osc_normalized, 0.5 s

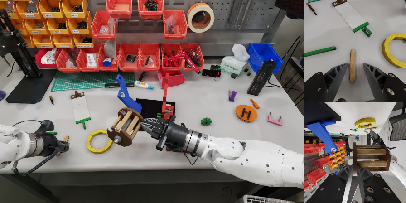R 452 107 158, 29 95 5, -95 29 9, 9. L 398 430 23, 49 -4 -87, -9 -100 0, 38. Camera 85 38 672, 67 7 -74, 10 -99 0

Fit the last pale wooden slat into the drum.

[0.000, 0.000, 0.000, 0.000, 0.000, 0.000, 1.00, 0.006, 0.056, 0.042, -0.003, 0.003, -0.001, 0.08]
